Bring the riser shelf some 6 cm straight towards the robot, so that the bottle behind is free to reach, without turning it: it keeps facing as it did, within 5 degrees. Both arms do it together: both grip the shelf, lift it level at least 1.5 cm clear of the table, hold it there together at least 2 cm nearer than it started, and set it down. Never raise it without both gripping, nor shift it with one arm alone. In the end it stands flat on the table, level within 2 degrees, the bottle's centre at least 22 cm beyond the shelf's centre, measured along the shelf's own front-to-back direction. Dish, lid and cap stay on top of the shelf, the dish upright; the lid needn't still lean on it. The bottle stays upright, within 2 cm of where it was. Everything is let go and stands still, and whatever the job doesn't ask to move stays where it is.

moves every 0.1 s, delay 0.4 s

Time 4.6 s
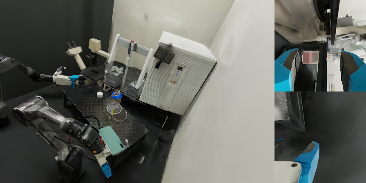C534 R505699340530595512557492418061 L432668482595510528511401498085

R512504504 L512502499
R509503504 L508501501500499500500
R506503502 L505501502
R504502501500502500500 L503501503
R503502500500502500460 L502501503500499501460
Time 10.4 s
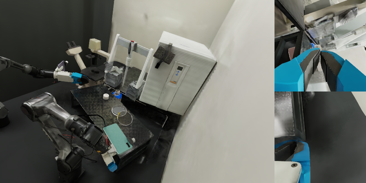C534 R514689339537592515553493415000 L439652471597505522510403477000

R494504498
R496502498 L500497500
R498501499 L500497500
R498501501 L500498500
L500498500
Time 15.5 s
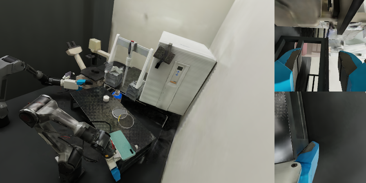C534 R518703339532594511550493414059 L445669475599504516503400506079

R507493505 L496519508503497506500
R506493505 L496523508501497506500
R506492505 L496526509500497506500
R506492505 L496527509500497506500
R506492505 L496527509500497506500
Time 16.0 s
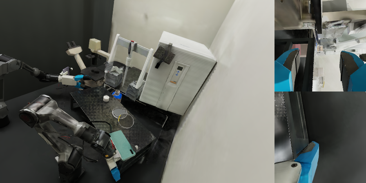C534 R518703339532594511549493413059 L443660475599501516501400497084

R506493504 L497527509500497506500
R506494504 L497526509499497506500
R504495504 L497525509498497505500
R504496503 L497522509497497505500
R504497502 L497518508498497504500
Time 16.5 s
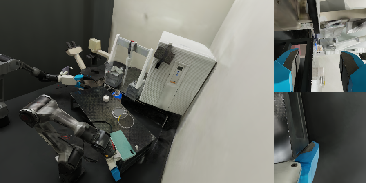C534 R518703339531594511549494413059 L443660475599501516501400495084

R503498500 L498512507498498504500
R503498500 L499508505499498503500
R502498499 L500504503
R502499499
R502499499 L501498500
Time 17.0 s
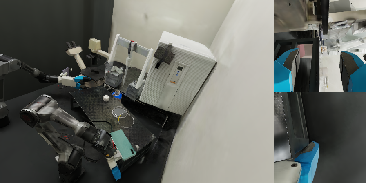C534 R518702340531594512549495413059 L442664476598504517505400496084

R501499498 L501497499
R501499499 L501497499
R501499499 L501497499
R501499499 L501497499
R501499499 L501497499
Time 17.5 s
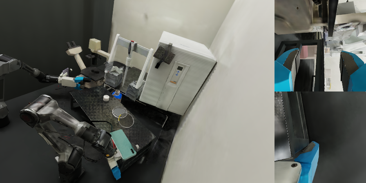C534 R518702341531594513549495413059 L442667477598506519507400496084

L500498500
R501499499 L500498500
hold
L500498501
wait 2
R502501498 L505501499
R504500497 L511502497
R507500495 L520505493500500500500
R510501494499499499500 L526507491499500501500
R510502492 L529509491
R508504490 L529511492498500502500
R506505490 L524510495
R504506491 L519508498
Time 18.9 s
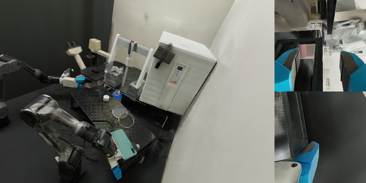C534 R519701341533594513549495413059 L446666475598506518507400496084

R502506493 L513506501
R500506493 L508505502
R500506494 L505505503
R500506494 L503506504
R499506494499500501460 L502506504500500501460
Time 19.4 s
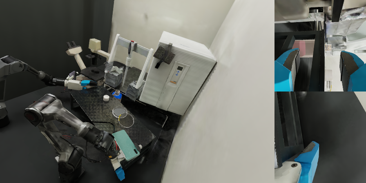C534 R523701340534593513550494414059 L456668471598508517508400498084

R499505494499500501460 L501506503500500501460
R498504495499500501460 L501505503500500501460
R497504498500500502474 L501505502500500501460
R498504498500500501484 L501505501500500501463
R498503497500500501484 L501503500500500501477
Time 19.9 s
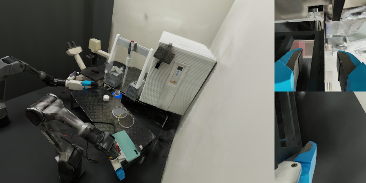C534 R524701339534593513550494414036 L457668471598508518508400498061

R498503497499500501484 L500503501502500501477
R498503498 L500503501502500501477
R499502498 L500503500
R499502498 L500503500
R499502498 L500503500
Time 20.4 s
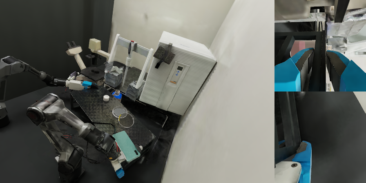C534 R524701339534593514551494414017 L457668472598508518508400500024

R499501498 L500503501
R499501498 L500502501
R499502499 L500502500
R499502498 L500502500
R499502499 L500502500
R499501498 L500502500
R499501498 L500502500
R499499498 L500499500
R499497499 L500496500
R499492499 L500491500
R499488499 L500485500
R498484498 L499480500
R498481499 L498474499
R496480499 L494472498
R496479499 L490469497503499499490
R492480500501499498490 L483469496504499498490
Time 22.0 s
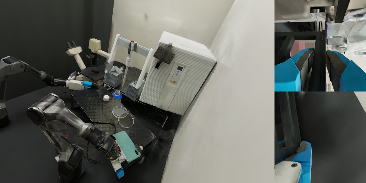C534 R523701338532594513551495414016 L458668472598509518509400501024

R489481501501499497490 L477468494505499497490
R486483502501499496490 L472468493505499496490
R486484505502498496490 L469468494506499496490
R487485506502498496490 L469468494506499495490
R488486507502498495490 L470468495506499495490
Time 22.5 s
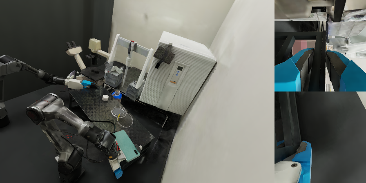C534 R520698336529595512552495415016 L455668471597513518513401504024

R493486508502499495490 L475467496507499495490
R497486509502499495490 L480467496507500495490
R503485509502500494490 L487467497507500495490
R505485508502500494490 L491466497507501494490
R508486507502501494490 L494466497507501494490
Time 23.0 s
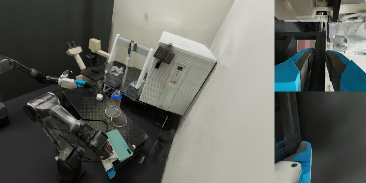C534 R511698335527595512554495416016 L444667469597515521514401505024

R510486507502501494490 L496466497507501494490
R510486507502501494490 L497466497506501494490
R511485507502501494490 L497466497506501494490
R510487507502501495490 L497466497507501494490
R510488506502501496490 L499468496507501495490
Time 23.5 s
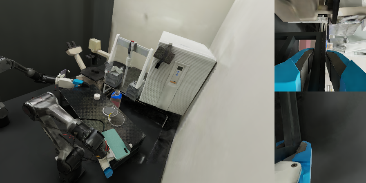C534 R508698335527595513555495416016 L441667469597515522514401505024

R510490504502501496490 L501471496506502495490
R510492501501502497490 L502477496505502496490
R508495498500502498490 L503483496504502497490
R507497496 L503487495503502497490
R506498495 L503490495503502498490
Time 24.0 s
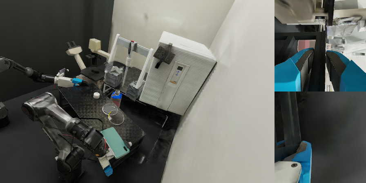C534 R508696337529595514556496417016 L439665470596514523513401504024

R505499495 L503491495503502498490
R504499495 L502492495502502498490
R504500495 L502493495502502498490
R503500495 L502495496
R503501496 L501497497
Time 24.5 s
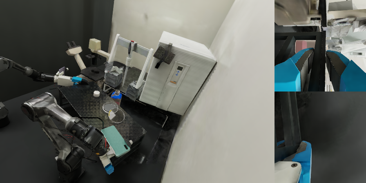C534 R509694339530594516556496417016 L439662470596512524512401502024

R502501496 L501497497
R502500497 L501498498
R501500497 L501498499
R501500497 L501498499
R500502496 L499501497
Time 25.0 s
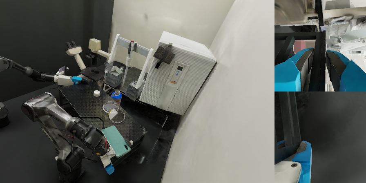C534 R509694339530594516555496417016 L439661470597510523511401500024

R498504494 L498504495
R496508491 L495509492
R493512489 L493514491
R491515490 L491517491
R491516491 L490517491
R492514495 L491515492
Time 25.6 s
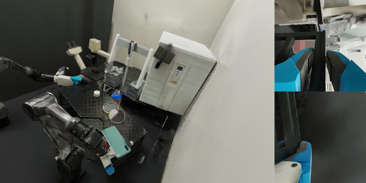C534 R510694337531594515554495416016 L439661468597510522510401499024

R494513498 L492514493
R496511502502497499490 L494511496
R498510505502497499490 L495510498
R498510506502497499490 L496510499
R497510507 L496511500
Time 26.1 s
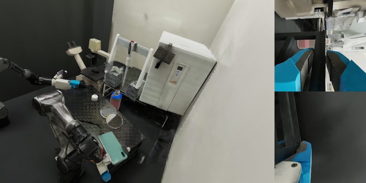C534 R507699332531594513553494415016 L437667463597511521511401500024

R497509506 L496510500
R496509506 L496511500
R496509506 L496511500
R496509506 L496511500
R496509506 L496511500
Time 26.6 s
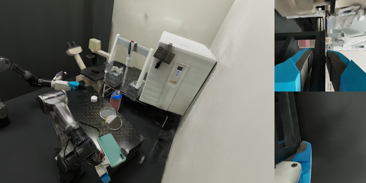C534 R507701331533593514553494415016 L437668462597509521510400498024

R496509506 L496511499
R496509506 L495511500
R496509506 L495511500
R496509506 L496510499
R496509506 L496509500
R496509506 L496509499
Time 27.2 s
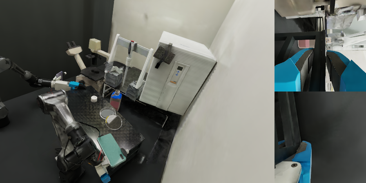C534 R507701331533593514553494415016 L437668462597508521509400498024

R496509506 L496509499497499501490
R496508506501497501540 L496507499497499501540
R496507506501497501540 L496506500497499501540
R494506508501496501536 L498504499494500500540
R486508516502492504516 L502502494485501498533
